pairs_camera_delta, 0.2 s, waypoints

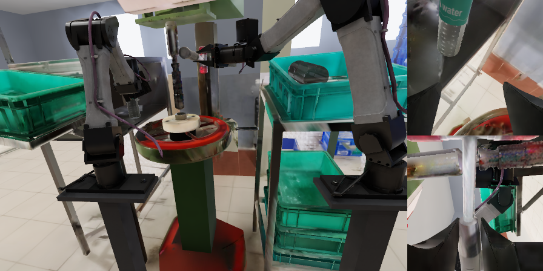R -23 -290 732, -84 -12 53, 3 96 27, 25. L -323 -206 971, -31 -21 93, 87 -45 19, 75. Camera 277, -7 -94 -34

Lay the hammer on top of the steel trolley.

R: rotation rx=-0.1 ry=+0.1 rz=-0.1 grip=-21 | L: position x=+37 y=-25 z=-43 rotation rx=+2.7 ry=+9.3 rz=-6.0 grip=-1
